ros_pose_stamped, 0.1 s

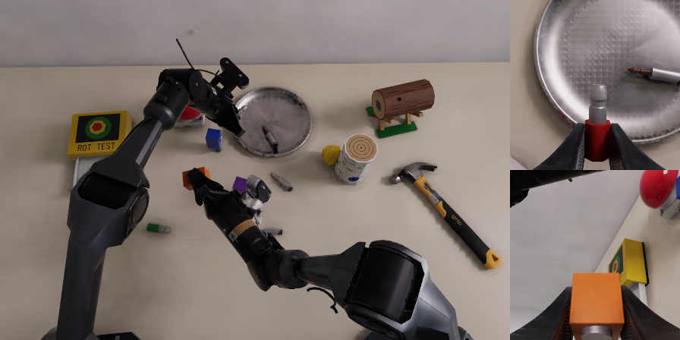R 325 108 155, 80 60 -9, 8 -25 -96, 28. L 519 49 77, 27 -36 -89, -81 -59 0, 16. Camera 1 1 876, 43 0 -90, -2 -100 0
right_pose: {position: {x: 0.3252, y: 0.1083, z: 0.1553}, orientation: {x: -0.696, y: 0.244, z: -0.377, w: 0.560}}
right_gripper: {position: 0.0278}
left_pose: {position: {x: 0.5188, y: 0.0493, z: 0.0766}, orientation: {x: 0.866, y: -0.443, z: 0.208, w: 0.104}}
left_gripper: {position: 0.0162}

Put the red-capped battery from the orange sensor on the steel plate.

right_pose: {position: {x: 0.3252, y: 0.1083, z: 0.1552}, orientation: {x: -0.696, y: 0.245, z: -0.378, w: 0.560}}
right_gripper: {position: 0.0168}
left_pose: {position: {x: 0.5348, y: 0.0200, z: 0.0547}, orientation: {x: 0.876, y: -0.408, z: 0.233, w: 0.110}}
left_gripper: {position: 0.0014}
